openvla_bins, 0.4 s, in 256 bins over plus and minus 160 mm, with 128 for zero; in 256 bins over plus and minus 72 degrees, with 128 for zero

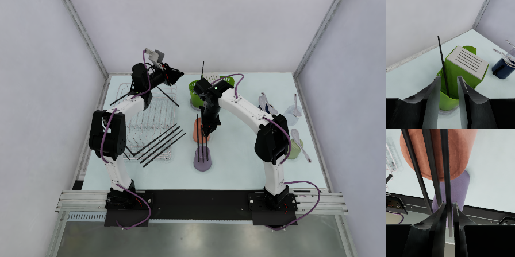R 56 17 931, -16 49 86, 99 6 16, 7. L -64 -256 960, 75 -59 30, 63 48 -61, 22. Camera 960, -2 -50 -86

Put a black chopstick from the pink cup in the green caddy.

173 51 121 154 116 165 0 102 198 122 101 98 137 49
